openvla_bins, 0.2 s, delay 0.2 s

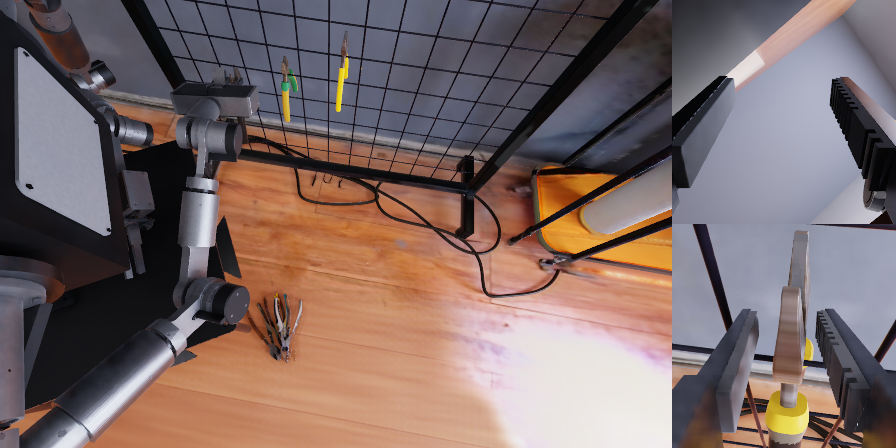R -252 -353 773, 1 -64 77, 100 4 1, 25. L -394 88 609, 28 95 -13, 80 -31 -51, 42. Camera 991, 3 -37 -93

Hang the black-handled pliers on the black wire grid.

127 148 105 128 128 128 69 128 128 128 128 128 128 118
